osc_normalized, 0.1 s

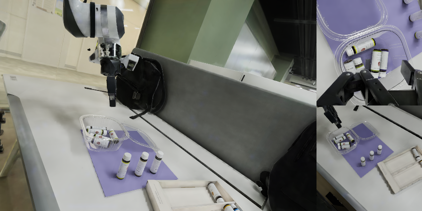R 479 170 144, 7 -46 -88, -57 -74 34, 52. Camera 127 -320 345, 76 61 -24, 65 -68 34

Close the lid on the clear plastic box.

[0.060, 0.045, -0.007, -0.072, 0.026, 0.030, -0.17]
